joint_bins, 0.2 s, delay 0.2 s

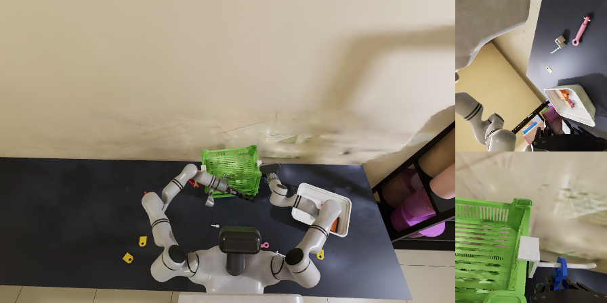R joints 56 74 -132 -100 -146 -69 -120, 526 -188 228, 73 0 -68, 15 -98 16, 23. L joints -61 -82 122 65 38 70 25, 309 -75 336, -25 -90 -36, 63 13 -77, 28. Camera -126 14 1422, 54 2 -84, 3 -100 -1

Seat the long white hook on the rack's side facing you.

128 124 130 120 131 123 131 92 128 128 128 128 128 128 128 113
